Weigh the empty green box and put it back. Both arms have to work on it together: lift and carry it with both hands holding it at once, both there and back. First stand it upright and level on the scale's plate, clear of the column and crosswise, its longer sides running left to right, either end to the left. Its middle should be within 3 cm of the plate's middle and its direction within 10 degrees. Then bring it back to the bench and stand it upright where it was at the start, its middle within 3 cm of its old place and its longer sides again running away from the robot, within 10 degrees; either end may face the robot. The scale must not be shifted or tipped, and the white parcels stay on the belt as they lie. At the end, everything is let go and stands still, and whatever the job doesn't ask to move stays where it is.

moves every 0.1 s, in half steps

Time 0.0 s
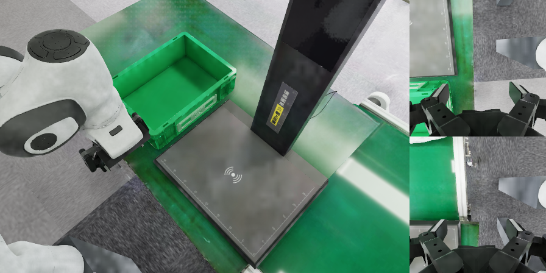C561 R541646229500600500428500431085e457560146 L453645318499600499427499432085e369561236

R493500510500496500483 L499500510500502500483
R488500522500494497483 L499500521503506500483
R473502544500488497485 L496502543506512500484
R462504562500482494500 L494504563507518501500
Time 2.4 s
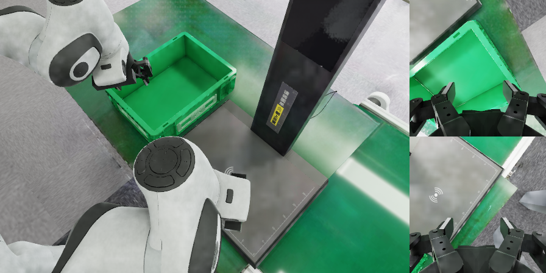C561 R503652289518598507485510402068e473553173 L449652378507597522401510486068e391553266

R453530593497478492500 L508530589507526501500
R452530594497478492500 L509530590507526501500
R452532594497478492500 L509532590507526501500
R452532594498478493500 L510532593509526502500
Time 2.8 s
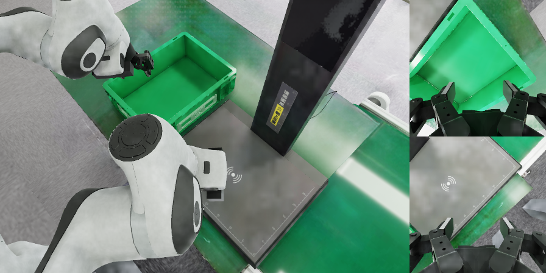C561 R496654301522597509499510401068e478553183 L449654389510596525401511500068e397553273

R452534594498478493500 L510534593509526502500
R452534594498478493500 L510534593510526501500
R452536594498476493500 L508534594510526501500
R449536594498476493500 L505536595510526501500
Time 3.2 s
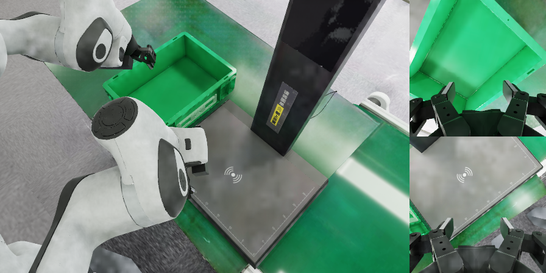C561 R489657313524596512512510401068e482556193 L450658401515595528402511513068e404555281

R450538595498476493500 L503536595510526504500
R450538595498476493500 L500536598510526504500
R450540595498476493500 L500538598511526502500
R452540594497476492500 L505538597511526502500
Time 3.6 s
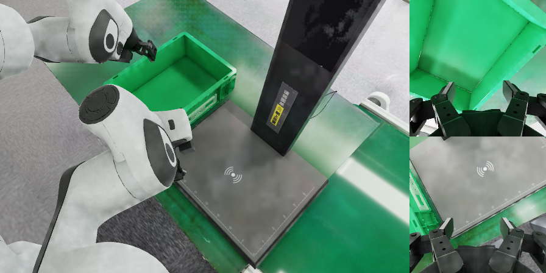C561 R482661325526595517527510404068e486560204 L449661413518593531404510527068e410559289

R453540593497476492500 L507542596511528502500
R456540592495474490500 L510542596510528501500
R459540592497472489500 L510542596511528500500
R461542592495470487500 L510542599511530500500
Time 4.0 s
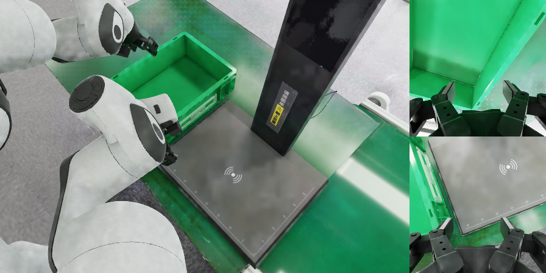C561 R475665337527594521540509409068e488566215 L450665424522592533409507541068e413564299

R463544594495470487500 L510544599511530500500e464554598
R464544592495468487500 L510544599513530498500
R467546592497468486500 L505542597513532498500
R472544586497470486500 L504540593513530498500
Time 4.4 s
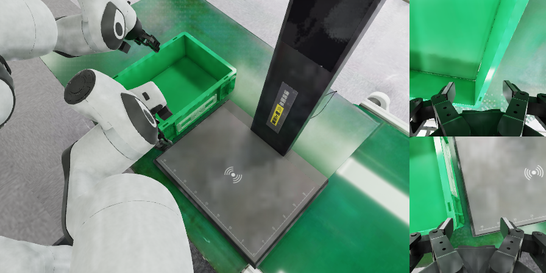C561 R469670348527593525554506416068e488573225 L451671435526590534416504554068e407570310

R479538570497476489500 L505532578511524497500
R484534562497480489500 L508530568510520495500
R489528553497482489500 L515528557508520497500
R492524547497484489500 L518524549507518498500
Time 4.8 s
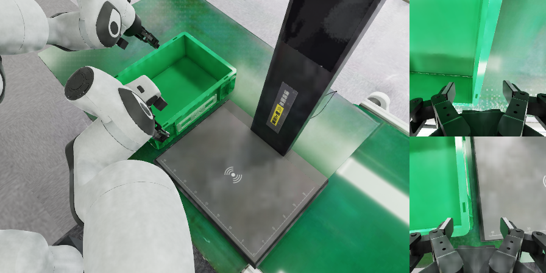C561 R466674356527592527563504422068e487580232 L451674444530589535422502562068e398577319

R492522541498486490500 L515520543507516498500
R496518534498490490500 L509518535506512497500
R497518530498490490500 L508516529504510498500
R498518526497492492500 L505516527504510498500
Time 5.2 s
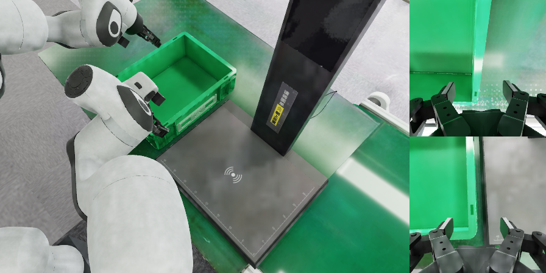C561 R465675360528592529567503426068e486583234 L452676447532588535425501566068e395582323

R498518526497490492500 L505516527504512498500e460540531
R497518527498490493500 L505516527504512498500e455544532
R498518526500492492500 L504516525503510497500
R499516521500494492500 L501514520
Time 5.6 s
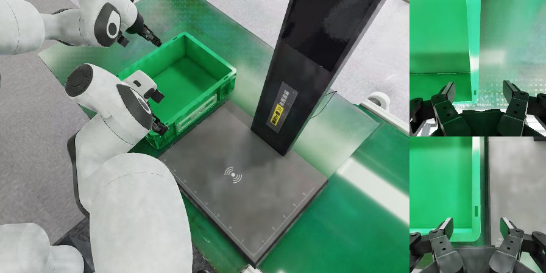C561 R464676362528591530570502428068e486585236 L452676450534587536429499570068e391585326

R501516517498496493500 L502512515
R502512513500498494500 L506510508
R503512511500498494500 L506506505
R503510511500498494500 L506506503
